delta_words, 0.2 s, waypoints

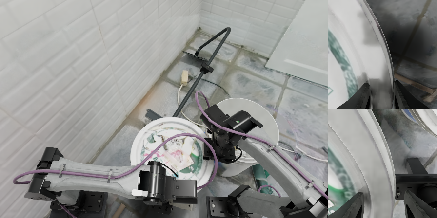R 185 692 241, -8 100 -2, 99 7 -10, 41. L 19 699 114, 15 98 9, -18 12 -98, 23. Camera 1077, 1 84 55, 100 -2 0

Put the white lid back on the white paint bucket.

R down 8 near 1 tipaway 1 tipleft 1 open 1 L right 0 tipaway 0 close 23
